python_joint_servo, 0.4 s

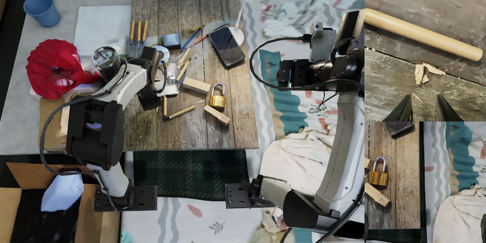R joints -14 77 99 -84 -5 -11, 274 -270 314, 49 -2 -87, -3 -100 1, 98. L joints -15 107 73 -54 0 56, 331 135 42, 3 0 -100, -94 -34 -3, 22. Camera -14 23 824, 33 0 -95, -2 -100 -1
right.servo_j([-0.243, 1.338, 1.721, -1.457, -0.094, -0.192])
right.gripper.move(0.098)
left.servo_j([-0.255, 1.875, 1.271, -0.940, -0.006, 0.971])
left.gripper.move(0.022)

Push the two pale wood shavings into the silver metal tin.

left.servo_j([-0.256, 1.921, 1.277, -0.922, -0.011, 0.970])
